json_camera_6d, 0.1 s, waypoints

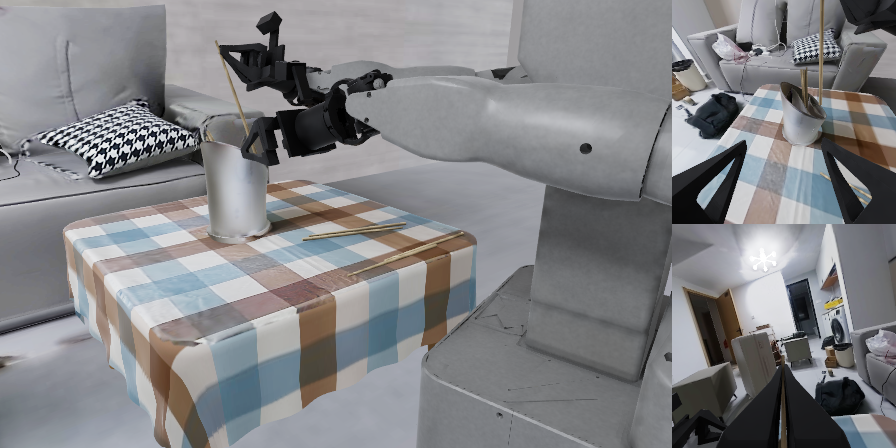R -191 -298 859, -69 -11 -72, -72 2 69, 3. L -105 -120 773, -74 17 65, 61 -23 76, 89. Camera 329, 0 -94 -33
{"right": {"position": [-0.191, -0.298, 0.859], "rotation": [0.064, -0.993, 0.095, -0.725, 0.019, 0.689], "gripper": 0.003}, "left": {"position": [-0.105, -0.120, 0.773], "rotation": [-0.277, -0.958, -0.073, 0.608, -0.234, 0.759], "gripper": 0.089}}

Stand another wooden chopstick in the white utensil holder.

{"right": {"position": [-0.199, -0.223, 0.886], "rotation": [0.076, -0.988, 0.133, -0.704, 0.041, 0.709], "gripper": 0.000}, "left": {"position": [-0.105, -0.120, 0.773], "rotation": [-0.277, -0.958, -0.073, 0.608, -0.234, 0.759], "gripper": 0.089}}
